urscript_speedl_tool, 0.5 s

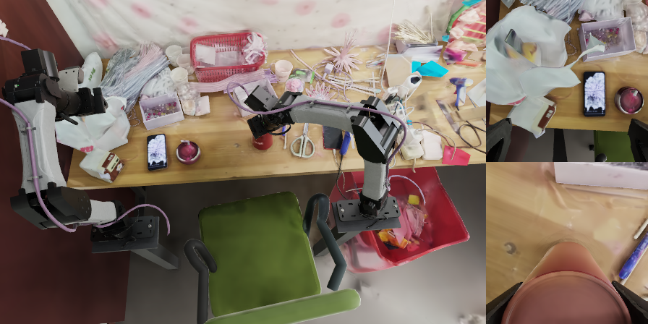R 61 922 572, -17 91 38, 89 -2 45, 64. L -441 723 510, 2 89 46, 99 -10 14, 90. Camera 1040, -1 91 42, 100 1 0

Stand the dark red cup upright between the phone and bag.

speedl(in_tool([0.055, -0.084, -0.002, 0.46, 0.22, 0.42]), a=5) # right
rq_move(75) # right
speedl(in_tool([0.008, 0.077, 0.054, -0.23, -0.20, -0.62]), a=5) # left
rq_move(0) # left
